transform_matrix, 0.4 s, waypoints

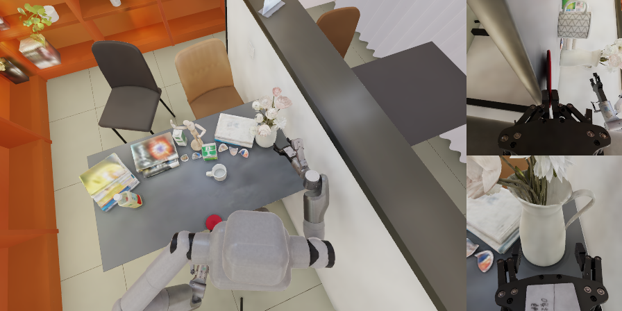R 491 -174 192, 85 39 -36, 42 -91 1, 70. L 33 174 20, 97 -15 -21, 20 -3 98, 4. Camera 76 60 1124, 34 2 -94, 5 -100 0
right matrix: 0.318 0.419 0.850 0.491 0.158 -0.908 0.389 -0.174 0.935 0.010 -0.355 0.192; gripper: 0.070
left matrix: 0.153 0.203 0.967 0.033 0.988 -0.027 -0.151 0.174 -0.004 0.979 -0.205 0.020; gripper: 0.004

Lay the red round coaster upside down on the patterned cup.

left matrix: 0.205 0.148 0.967 0.065 0.978 -0.074 -0.196 0.171 0.043 0.986 -0.160 0.058; gripper: 0.000
